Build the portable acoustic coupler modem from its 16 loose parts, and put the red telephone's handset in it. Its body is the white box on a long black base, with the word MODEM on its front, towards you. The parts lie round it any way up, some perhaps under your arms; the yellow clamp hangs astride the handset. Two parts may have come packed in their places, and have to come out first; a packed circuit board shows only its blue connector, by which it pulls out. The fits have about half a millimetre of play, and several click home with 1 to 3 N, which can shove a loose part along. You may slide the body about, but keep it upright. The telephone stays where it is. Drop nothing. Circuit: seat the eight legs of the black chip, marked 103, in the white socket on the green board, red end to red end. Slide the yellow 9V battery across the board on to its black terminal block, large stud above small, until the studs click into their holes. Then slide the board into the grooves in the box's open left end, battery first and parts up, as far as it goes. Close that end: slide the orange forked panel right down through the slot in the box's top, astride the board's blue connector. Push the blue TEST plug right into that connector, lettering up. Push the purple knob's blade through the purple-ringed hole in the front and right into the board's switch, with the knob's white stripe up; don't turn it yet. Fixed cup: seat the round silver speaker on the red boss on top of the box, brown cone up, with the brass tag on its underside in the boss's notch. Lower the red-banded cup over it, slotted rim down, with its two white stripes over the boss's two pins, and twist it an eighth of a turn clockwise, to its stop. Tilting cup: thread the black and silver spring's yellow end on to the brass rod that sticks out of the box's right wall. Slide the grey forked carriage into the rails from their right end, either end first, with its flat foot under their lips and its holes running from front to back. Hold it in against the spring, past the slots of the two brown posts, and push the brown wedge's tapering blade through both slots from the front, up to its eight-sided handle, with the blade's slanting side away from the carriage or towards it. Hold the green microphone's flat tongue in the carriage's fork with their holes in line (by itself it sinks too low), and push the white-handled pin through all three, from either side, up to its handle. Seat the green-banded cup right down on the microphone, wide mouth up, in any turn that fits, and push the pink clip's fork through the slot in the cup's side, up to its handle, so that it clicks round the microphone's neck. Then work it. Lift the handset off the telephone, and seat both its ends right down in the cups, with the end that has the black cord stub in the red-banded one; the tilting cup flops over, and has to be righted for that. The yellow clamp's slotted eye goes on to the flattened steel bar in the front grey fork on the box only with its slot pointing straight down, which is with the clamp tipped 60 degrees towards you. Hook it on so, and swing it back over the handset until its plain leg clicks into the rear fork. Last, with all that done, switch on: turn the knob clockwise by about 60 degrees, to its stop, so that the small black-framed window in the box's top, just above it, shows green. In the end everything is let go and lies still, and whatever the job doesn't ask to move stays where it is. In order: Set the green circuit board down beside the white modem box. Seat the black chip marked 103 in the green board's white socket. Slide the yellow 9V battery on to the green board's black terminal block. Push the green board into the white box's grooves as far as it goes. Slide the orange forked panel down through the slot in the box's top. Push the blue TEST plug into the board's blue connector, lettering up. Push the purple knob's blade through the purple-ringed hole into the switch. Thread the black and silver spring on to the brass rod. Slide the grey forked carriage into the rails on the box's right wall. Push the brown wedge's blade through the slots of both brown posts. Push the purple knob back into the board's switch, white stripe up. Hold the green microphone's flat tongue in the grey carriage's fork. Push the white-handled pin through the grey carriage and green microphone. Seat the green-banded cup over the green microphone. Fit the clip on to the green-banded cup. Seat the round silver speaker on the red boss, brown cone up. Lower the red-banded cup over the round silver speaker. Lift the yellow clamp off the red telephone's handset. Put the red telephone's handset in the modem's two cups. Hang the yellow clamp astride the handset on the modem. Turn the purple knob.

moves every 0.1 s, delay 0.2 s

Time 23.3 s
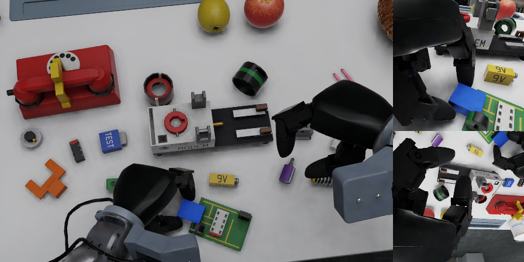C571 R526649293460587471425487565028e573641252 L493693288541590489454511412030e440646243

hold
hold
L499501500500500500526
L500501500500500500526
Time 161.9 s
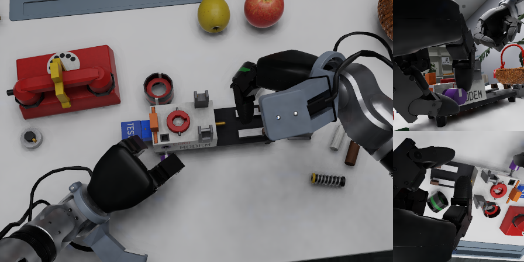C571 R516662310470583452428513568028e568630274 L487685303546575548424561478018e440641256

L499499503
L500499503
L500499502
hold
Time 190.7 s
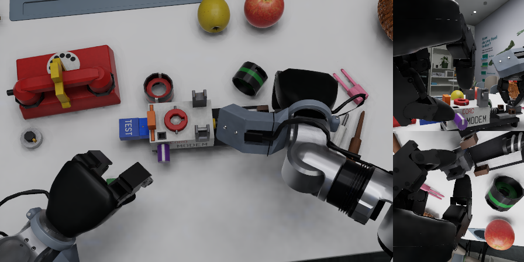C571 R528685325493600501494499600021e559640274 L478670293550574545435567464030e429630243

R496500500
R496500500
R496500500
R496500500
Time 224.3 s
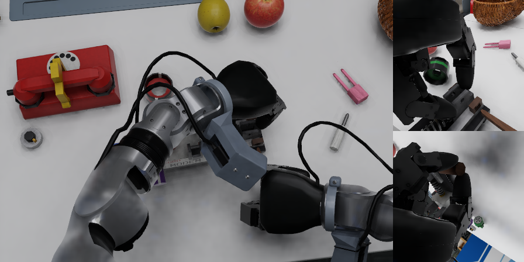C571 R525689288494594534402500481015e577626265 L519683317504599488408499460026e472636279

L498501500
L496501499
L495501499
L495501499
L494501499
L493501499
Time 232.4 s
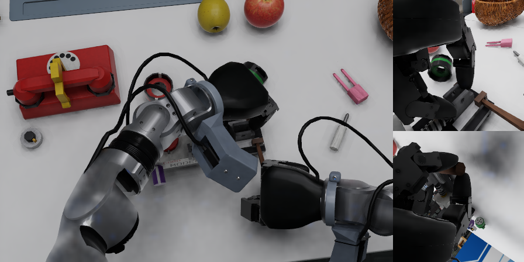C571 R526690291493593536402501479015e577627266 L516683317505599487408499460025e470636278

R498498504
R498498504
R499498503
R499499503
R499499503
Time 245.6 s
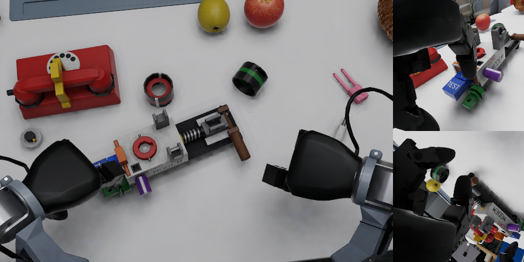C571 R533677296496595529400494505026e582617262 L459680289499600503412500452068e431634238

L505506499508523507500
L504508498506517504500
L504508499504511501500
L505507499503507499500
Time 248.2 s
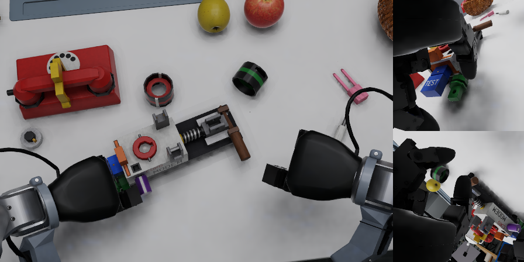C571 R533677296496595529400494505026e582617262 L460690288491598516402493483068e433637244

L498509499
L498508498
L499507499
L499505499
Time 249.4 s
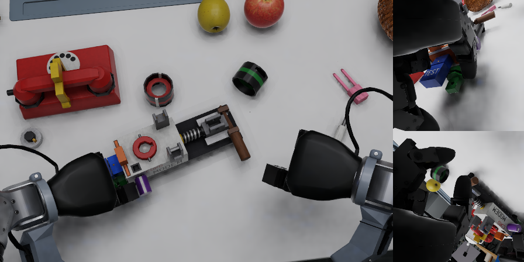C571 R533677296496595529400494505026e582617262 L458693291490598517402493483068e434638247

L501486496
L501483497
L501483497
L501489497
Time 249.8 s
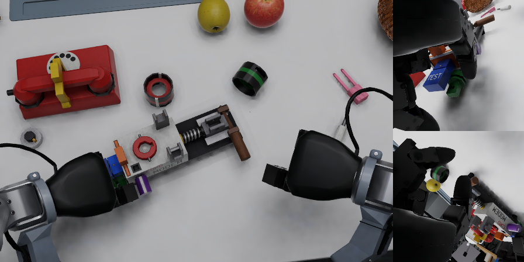C571 R533677296496595529400494505026e582617262 L458689290490598516402492484068e433637246

L500495498
hold
L498501498
L498501499
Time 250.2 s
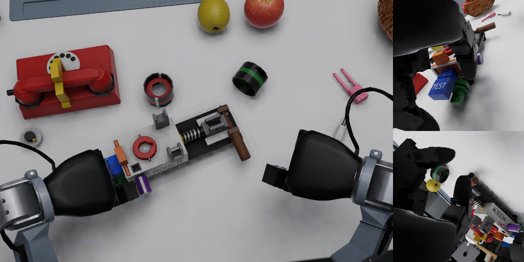C571 R533677296496595529400494505026e582617262 L459686290490598517402493484068e432635245

L498501499
hold
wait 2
L496494501498493499462
L492488503495485498462
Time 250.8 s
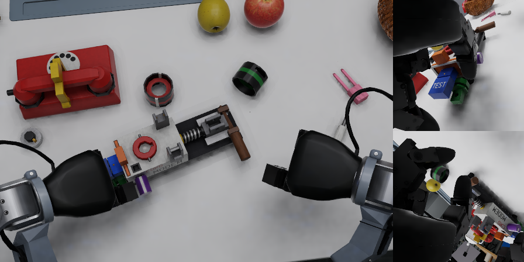C571 R533677296496595529400494505026e582617262 L459686290490598516402492484068e431635244

L490484505493480496471
L491484507492479495486
L491488507492479495494
L490491507492478495500
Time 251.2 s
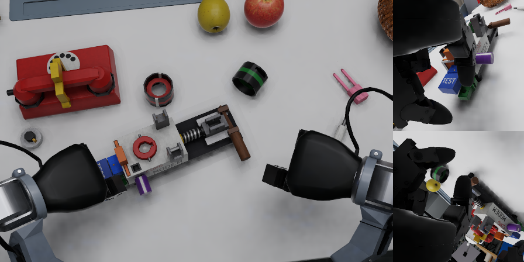C571 R533677296496595529400494505026e582617262 L455682290490599505407492463035e430634243

L490494507492478495500
L489495507492478495500
L490498506492478496500
L491499506491478496500
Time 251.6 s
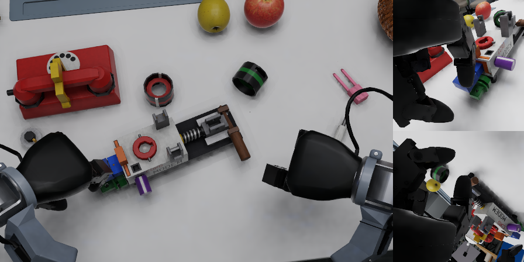C571 R533677296496595529400494505026e582617262 L452680292494600494417492444035e430634241

L492501506492478496500
L493501506492478495500
L493503505492478496500
L494502506492478496500
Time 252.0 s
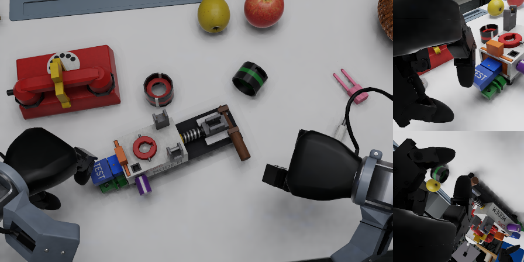C571 R533677296496595529400494505026e582617262 L449681293503598481436487424035e431635240

L495503505492479496500
L496504505492479496500
L497505505493478496500
L497505504493478497500
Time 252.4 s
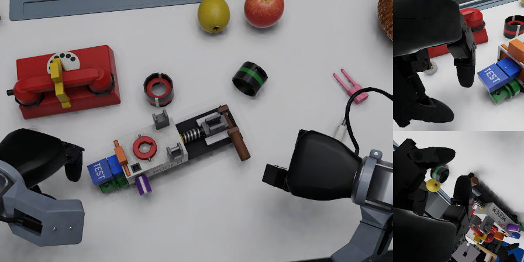C571 R533677296496595529400494505026e582617262 L448683294514595473456481412035e432638239

L498504504492478497500
L499504504492479497500
L500505504492479497500
L501504504493479497500
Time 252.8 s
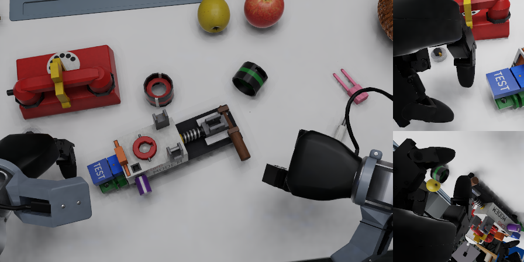C571 R533677296496595529400494505026e582617262 L448685295526591468479473406035e435641239

L503503505493479498500
L504503505493479498500
L505503505492479499500
L506505503492479499500
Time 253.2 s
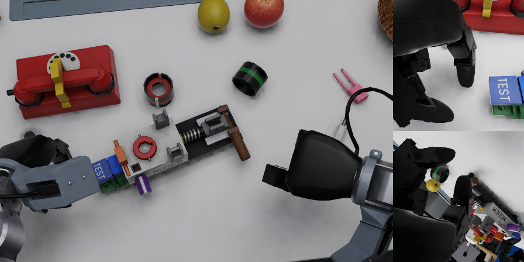C571 R533677296496595529400494505026e582617262 L449686296538586467498465406035e438644239

L507505503492480499500
L507504503493482499500
L506502503495487500500
L506502503496490501500
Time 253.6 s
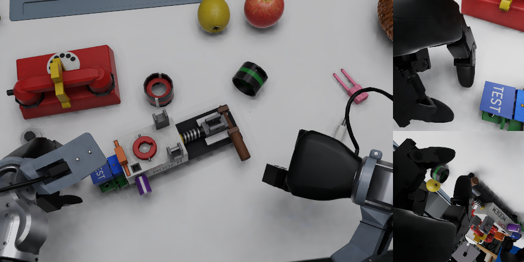C571 R533677296496595529400494505026e582617262 L452688297550581468519454413035e441647242

L507502503497491501500
L508502503497491501500
L507502503497491501500
L504501503499494502500
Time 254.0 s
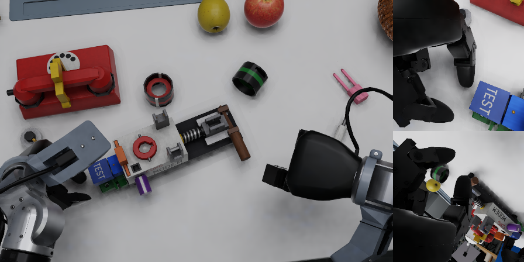C571 R533677296496595529400494505026e582617262 L454689297555578470529448419035e443649244

L502500503500498502500
L501499502
L501499503
L501499503502501502500
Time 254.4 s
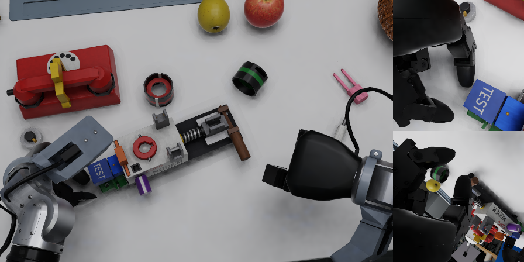C571 R533677296496595529400494505026e581617262 L455690297558577472534446423035e445649245

L501499503502501502500
L500499502
L500499502
hold
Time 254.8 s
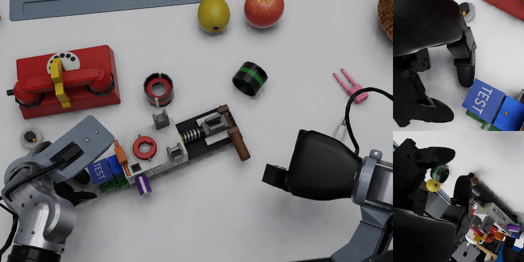C571 R533677296496595529400494505026e581617262 L455690297557578472534447422035e445650245

hold
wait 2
L505501501500500500495
L510502501500500500495
L511503501499500500495
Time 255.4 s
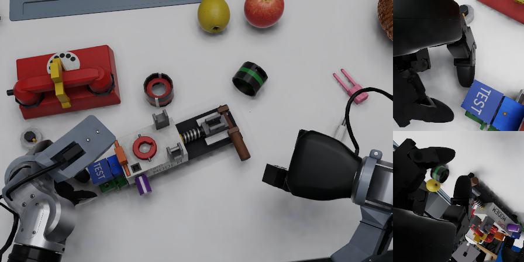C571 R533677296496595529400494505026e581617262 L456690298556578472534448421034e446650245

L509503500
L506503500
L505503499
L505503500
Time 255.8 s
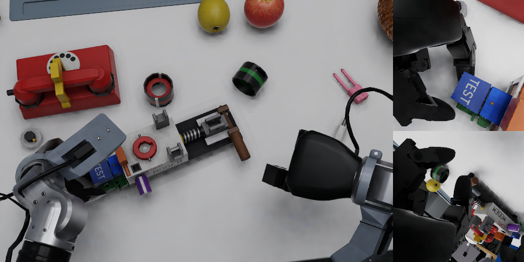C571 R533677296496595529400494505026e581617262 L460691298556578472533448421031e447651246

L506504500
L506504500
L503503500
L501502500
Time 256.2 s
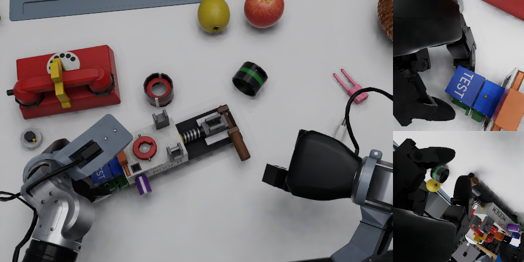C571 R533677296496595529400494505026e581617262 L462691299556578472533448421031e448651246

hold
hold
L500501499500500500477
L500501499500500500477
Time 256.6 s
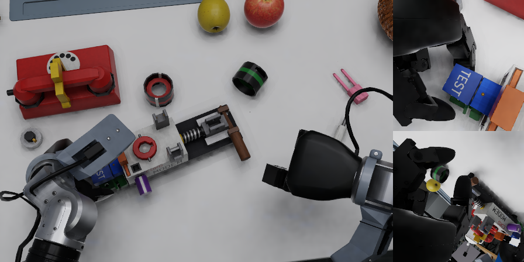C571 R533677296496595529400494505026e581617262 L462692299556578472534448422031e449651247

L501500499500500500483
L501501499500500500494
L500501499500500500495
hold
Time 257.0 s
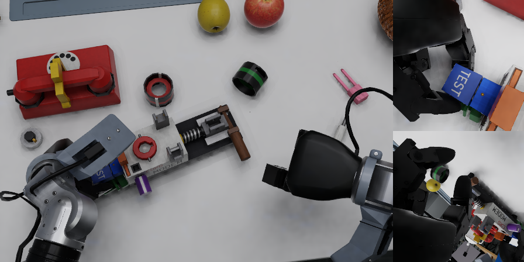C571 R533677296496595529400494505026e581617262 L462692299556578472534448421006e449651247

hold
hold
hold
hold
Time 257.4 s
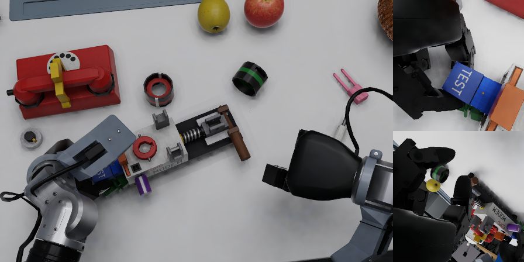C571 R533677296496595529400494505026e581617262 L462692299556578472534448421005e449651246

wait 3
R489495508499506501540 L500500500500500500530
R478490517497512502540 L500500500500500500530
R474487519497513503540 L500500500500500501524
R473490521496515503538 L500500500500500500516
R471494523496517503530 L500500500500500500511
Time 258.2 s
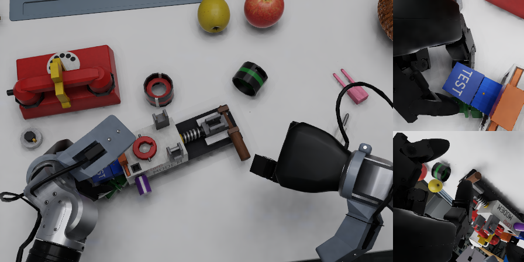C571 R527675300497596528401493514054e579620265 L462692299556578472534448421021e449651246

R476496519497514503522 L500500501501501500508
R479499521497516502514 L495497500500500500507
R478503524496518502509 L489495499500500500506
R472506526496521504507 L485493498500500500505
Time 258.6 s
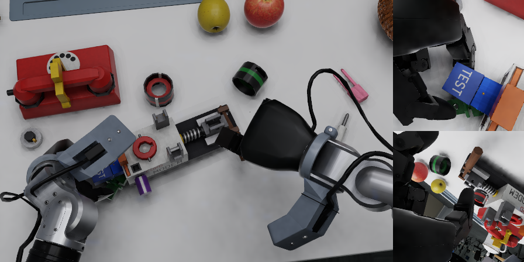C571 R518675305500597523405493530077e573627270 L461692299555579473534449421027e448651246

R477508526496522503505 L485492498500500500505
R481510524496523502505 L481490499500500499505
R483510522496522502500 L477488498500500499505
R487510519496523502500 L484492499500500499505
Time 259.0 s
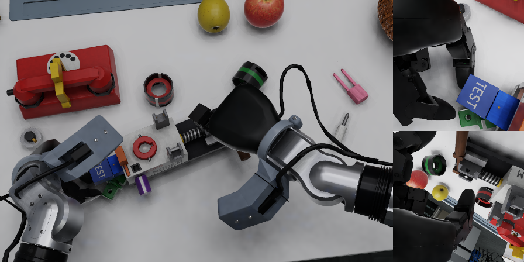C571 R507678312500599517415492551080e563634275 L456689298554579472534449421027e445650245

R489509517497522503500 L493496500500500499505
R494504512498515502500 L499499500500500499505
R497505509498515502500 L499499500500499499505
R497506507497515502500 L499499500500499499505
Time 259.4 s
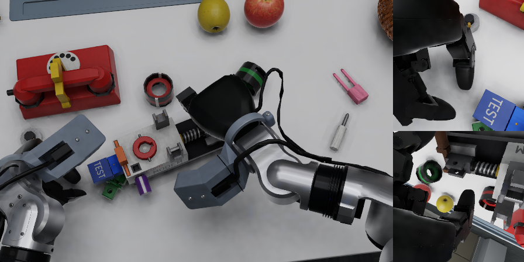C571 R501682317501599511430493571081e553640277 L452688297555579472533449421028e443648244

R495504506498513502500 L499499500500499500505
R498504505498513502500
R498505504498513502500
R496504503498513502500
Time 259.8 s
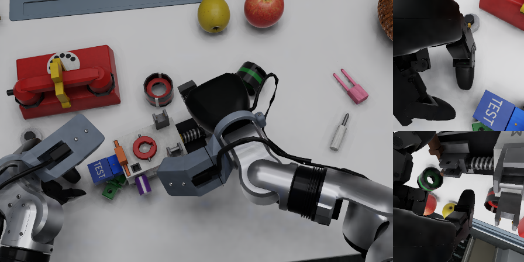C571 R501684319502600507442495581081e548642276 L452687297555579473534449421028e443648244

R499505502498512502500
R500505502498513502500
R499506501497513502500
R498503502499509501500
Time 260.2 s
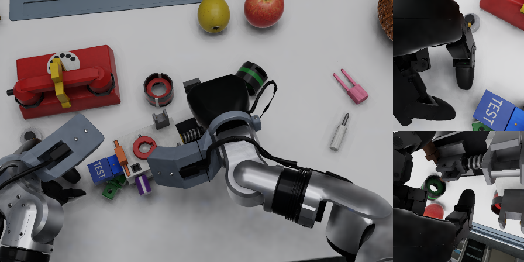C571 R500687320500600503455497589081e543644276 L452687297555579473534449421028e443648244

R499501501500504501500
R498499501
R496498500
R496498500
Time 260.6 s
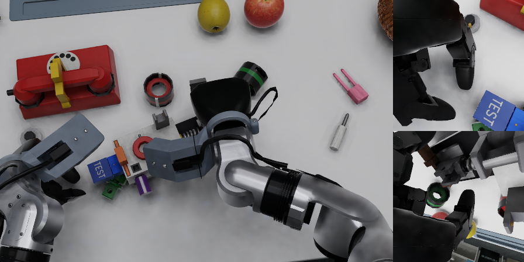C571 R501688320499600501464499593081e541644275 L452687298555579473534449421028e443648244

R496498500
R496498500
R497498500
R498498500
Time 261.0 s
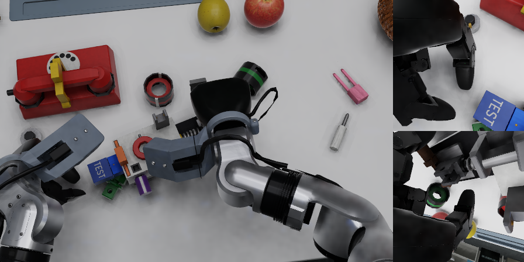C571 R500688320499600501463499593081e541644275 L452687297555579473534449421028e443648244

R498498500
R499498501
hold
hold
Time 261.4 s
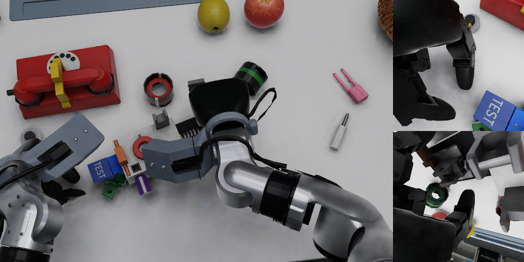C571 R500688320499600501463498593081e541644275 L452687297555579473534449421028e443648244

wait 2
R500505500
R500510500
R501513500
R503513499
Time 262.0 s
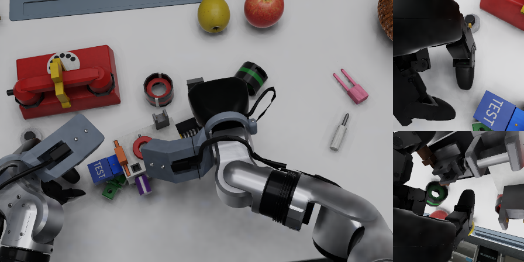C571 R499688321499600503462497592081e540645275 L452687297555579473534449421028e443648244

R502510498
R501510497
R501511497
R501512497
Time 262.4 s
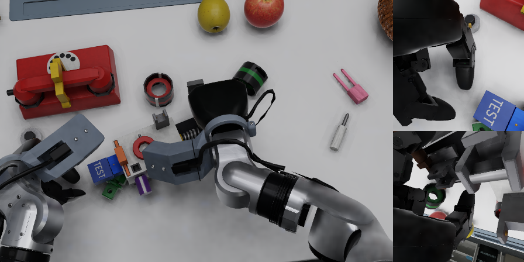C571 R499691321499600504462496592081e539645274 L452687297555579473534449421028e443648244

R501511498
R501509498
R501507497
R501505496
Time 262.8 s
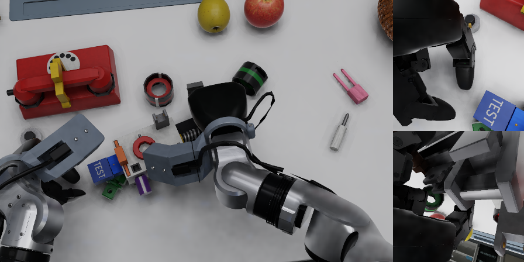C571 R500693321499600504462496592081e538646274 L452687297555579473534449421028e443648244

R500504496
R500504497
R500504497
R501503497
R501502498
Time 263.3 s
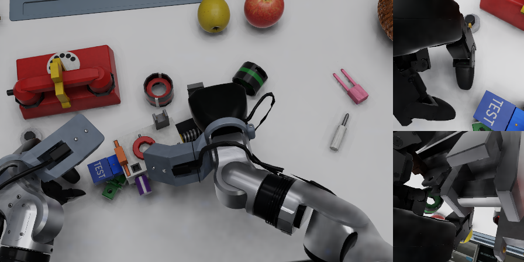C571 R499694321499600503462497593081e538646273 L452687297555579473534449421028e443648244

hold
hold
R499500500500500500468
R500500500500500500468
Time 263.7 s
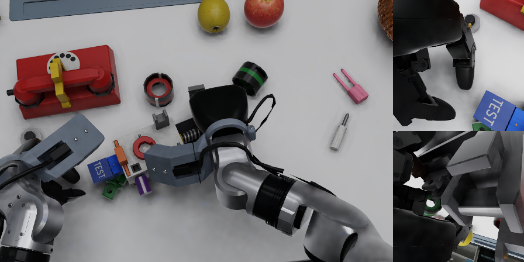C571 R500694321499600502463498593081e538646273 L452687297555579473534449421028e443648244

R500500500500500499475
R500500500500500499488
R501500500500500499488
R500500500500500500488
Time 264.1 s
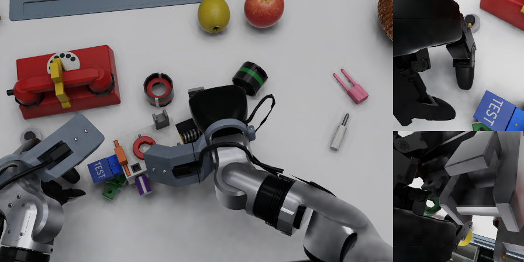C571 R500694320499600502463498593065e538646273 L452687297555579473534449421028e443648244

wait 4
R508500499500504500490
R516500499500509500490
R522499498500513500490
R528499499501516499490
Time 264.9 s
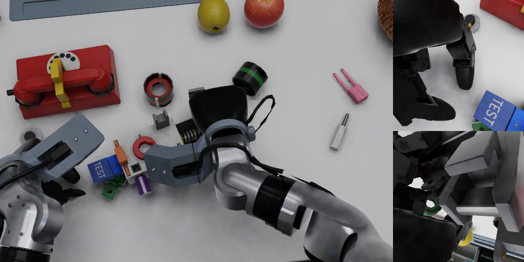C571 R500694320498600502464498593065e539646273 L452687297555579473534449421028e443648244

R526499502501513498490
R527500503502513497490
R527500503502513497490
R528499503502513497490
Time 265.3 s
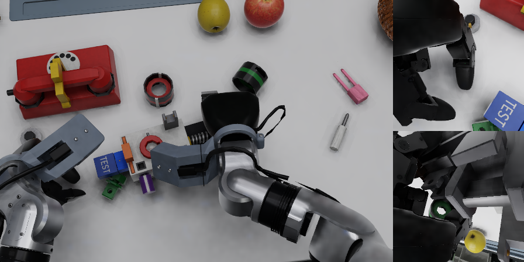C571 R504694319496600500474499597065e541648271 L452687297555579473534449421028e443648244

R525499504502511496490
R523499504502510496490
R521500503502509497490
R522499503502509497490
